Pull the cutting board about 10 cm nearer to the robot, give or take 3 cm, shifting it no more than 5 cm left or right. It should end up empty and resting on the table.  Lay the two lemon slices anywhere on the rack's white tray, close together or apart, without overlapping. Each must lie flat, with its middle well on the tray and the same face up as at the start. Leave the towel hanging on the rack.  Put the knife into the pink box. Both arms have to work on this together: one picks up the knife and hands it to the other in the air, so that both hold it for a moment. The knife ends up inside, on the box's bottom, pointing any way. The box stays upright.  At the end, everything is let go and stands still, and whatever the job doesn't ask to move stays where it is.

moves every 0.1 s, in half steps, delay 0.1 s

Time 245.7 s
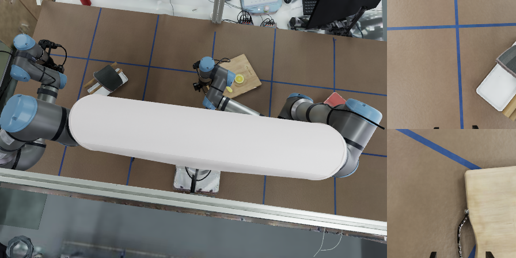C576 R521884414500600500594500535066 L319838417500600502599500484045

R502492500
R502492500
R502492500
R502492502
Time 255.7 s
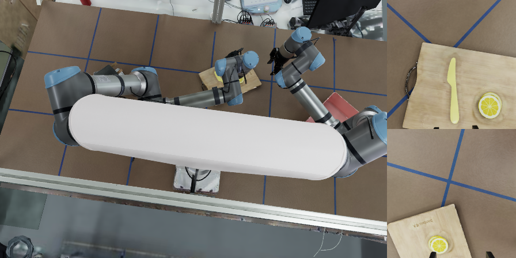C576 R611836423483599497514499401066 L560851416487598517580500559045

hold
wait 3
L502518502502500502500
L507558507506498505500
L509612511513498509500
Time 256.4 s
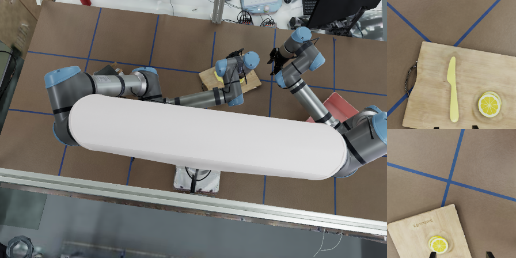C576 R611836423483599497514499401066 L560852416487598517580500560045

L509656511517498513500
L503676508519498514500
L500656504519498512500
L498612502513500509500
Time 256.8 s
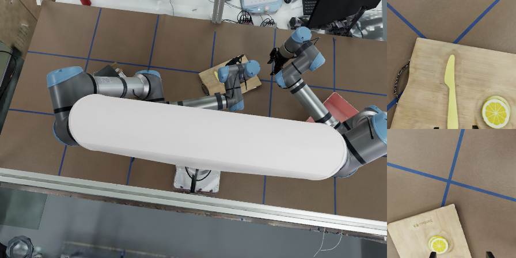C576 R611836423483599497514499401066 L561870418482595524580500560045

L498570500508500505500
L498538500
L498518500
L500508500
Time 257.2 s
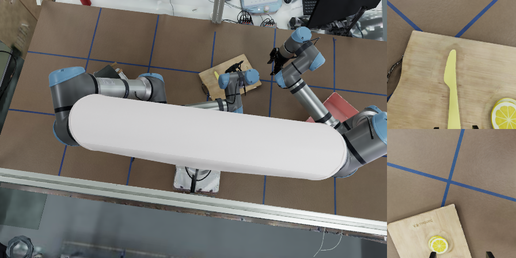C576 R611836423483599497514499401066 L561878418480594527580500560045

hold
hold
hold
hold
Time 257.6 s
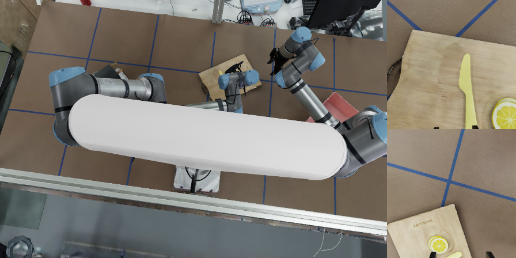C576 R611836423483599497514499401066 L561878418479594527580500560045

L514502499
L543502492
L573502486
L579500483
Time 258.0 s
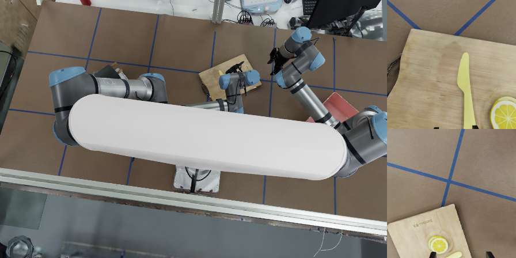C576 R611836423483599497514499401066 L564879417480594527580500560045

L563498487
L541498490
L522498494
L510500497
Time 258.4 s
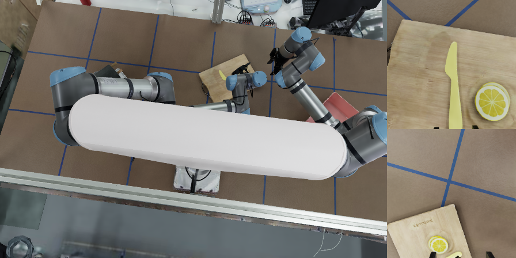C576 R611836423483599497514499401066 L571879416480594527580500560045

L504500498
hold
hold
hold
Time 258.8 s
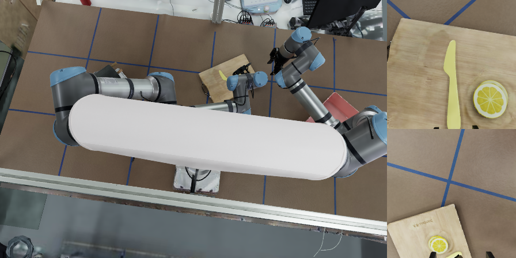C576 R611836423483599497514499401066 L571879415480594527580500560045

L495508506500500500491
L491518513500500500491
L486526519500500500491
L484526521
L482528524
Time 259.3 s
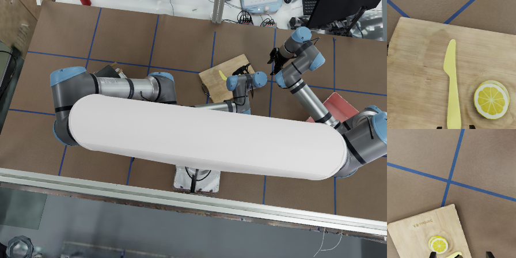C576 R611836423483599497514499401066 L571881416480594527580500560037

L480528526
L478530526
L480528524
L482528522
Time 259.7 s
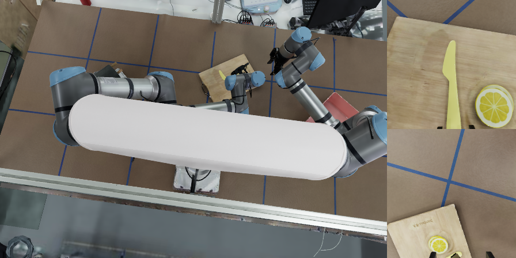C576 R611836423483599497514499401066 L569884418480594527580500560037

L483528517
L485526515
L489522513
L493514511
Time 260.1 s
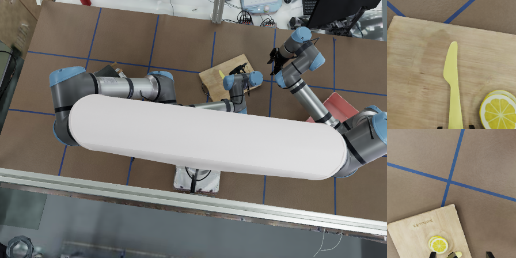C576 R611836423483599497514499401066 L567887420480594527580500560037

L497508508
L499504506500500500463
L499502506500500500463
L499500506500500500463
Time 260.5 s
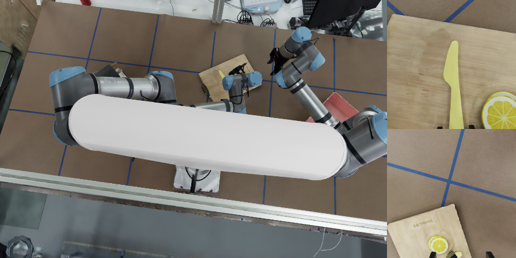C576 R611836423483599497514499401066 L567888420480594527580500560037

L498498504
L498498504500498500477
L498498504500498500479
L498498504500498500479
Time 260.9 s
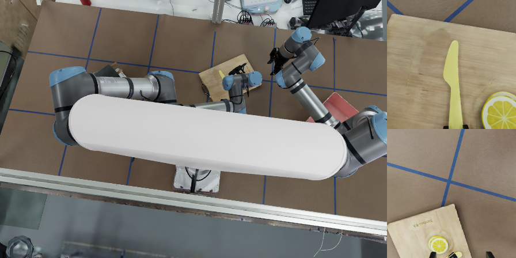C576 R611836423483599497514499401066 L567888420480594527580500560021

L498498504500500500479
L499498506
L499498506
L498498504
L498498504
L498488504
L498476504
L498464504
L494460505
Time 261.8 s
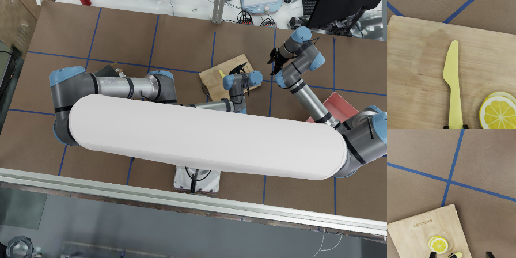C576 R611836423483599497514499401066 L568886420480594527580500560021

L494466503
L494474503
L494486503
L494492503
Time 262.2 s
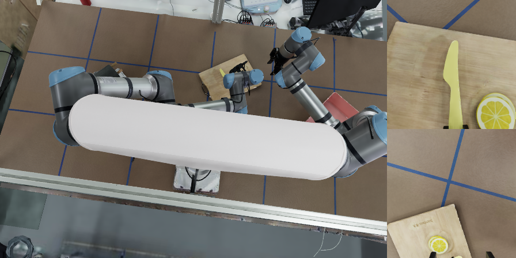C576 R611836423483599497514499401066 L568882420480594527580500560021

L494498505
L494500505
L496502504
L496502504
